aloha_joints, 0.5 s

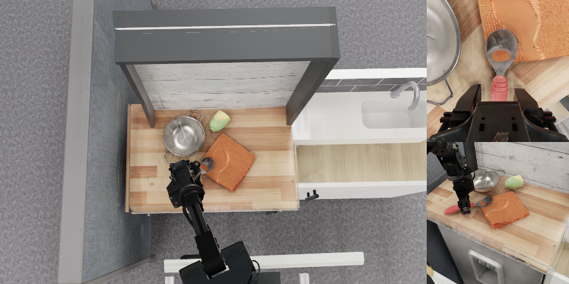R joints 23 13 35 -1 39 67, 259 105 19, 2 0 -100, -69 -72 -1, 43. Camera 144 48 996, 21 0 -98, -3 -100 0
[0.404, 0.221, 0.604, -0.013, 0.687, 1.163, 0.78]

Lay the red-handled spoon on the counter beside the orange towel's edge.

[0.404, 0.221, 0.605, -0.013, 0.686, 1.163, 0.00]
